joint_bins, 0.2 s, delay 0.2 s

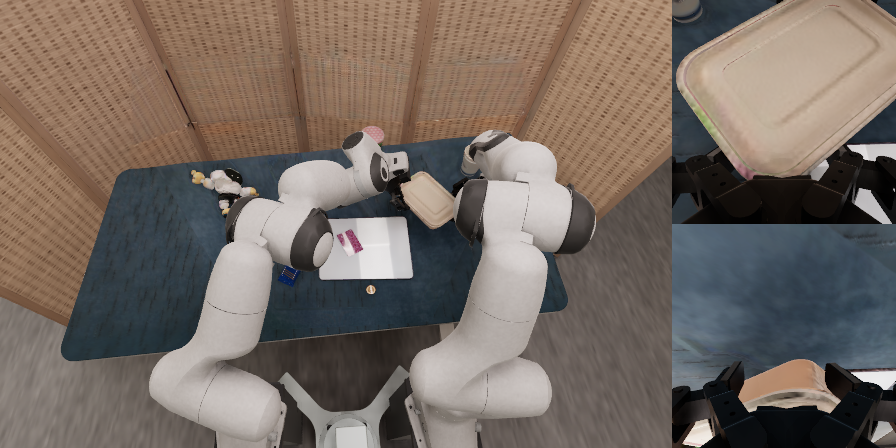R joints -9 33 -15 -110 46 118 -5, 559 -367 78, 2 56 -83, -100 6 1, 74. L joints -22 50 -14 -84 -35 144 45, 612 -230 78, -4 -55 -83, -100 6 1, 74. Camera -104 18 1143, 51 -1 -86, -4 -100 -1

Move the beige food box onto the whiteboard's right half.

128 128 128 128 128 128 128 222 128 128 128 128 128 128 128 222
